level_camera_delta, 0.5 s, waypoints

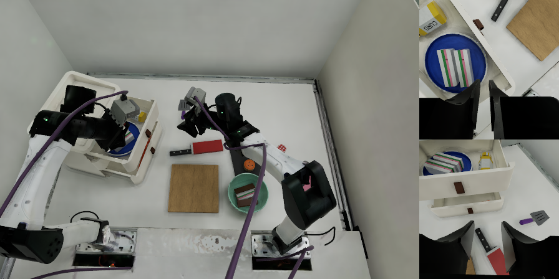R -75 723 456, -89 27 37, 39 1 92, 40. L -263 698 365, 43 82 38, 65 1 -76, 13. Camera 963, 2 88 47, 100 -2 0

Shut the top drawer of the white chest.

R465502504509493516480 L471492492505489495499
